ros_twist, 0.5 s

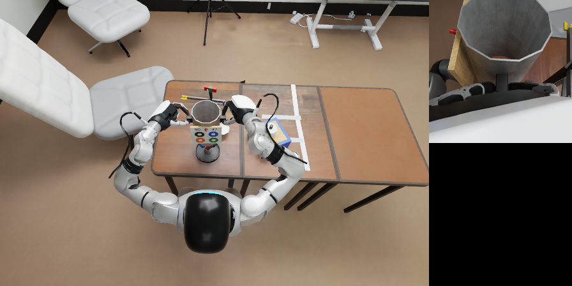R 371 -40 291, -2 66 -75, 100 8 5, 16, tips -19 121 166, -20 148 171, -20 111 95, -39 113 88, -57 125 83. L 366 99 292, 9 -86 -50, 100 9 3, 16, tips 5 121 167, 5 149 170, 13 112 98, 34 115 95, 53 125 92. Camera -173 -20 1067, 49 1 -87, 4 -100 0

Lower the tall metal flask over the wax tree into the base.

right_twist: {linear: {x: 0.000, y: 0.000, z: -0.024}, angular: {x: 0.00, y: -0.01, z: 0.00}}
right_gripper: {position: 0.000}
right_thumb: {thumb_x: 0.000, thumb_y: 0.000, thumb_z: 0.000}
right_index: {index_x: 0.000, index_y: 0.000, index_z: 0.000}
right_middle: {middle_x: 0.000, middle_y: 0.000, middle_z: 0.000}
right_ring: {ring_x: 0.000, ring_y: 0.000, ring_z: 0.000}
right_little: {little_x: 0.000, little_y: 0.000, little_z: 0.000}
left_twist: {linear: {x: 0.001, y: 0.001, z: -0.025}, angular: {x: 0.00, y: 0.00, z: 0.00}}
left_gripper: {position: 0.000}
left_thumb: {thumb_x: 0.000, thumb_y: 0.000, thumb_z: 0.000}
left_index: {index_x: 0.000, index_y: 0.000, index_z: 0.000}
left_middle: {middle_x: 0.000, middle_y: 0.000, middle_z: 0.000}
left_ring: {ring_x: 0.000, ring_y: 0.000, ring_z: 0.000}
left_little: {little_x: 0.000, little_y: 0.000, little_z: 0.000}
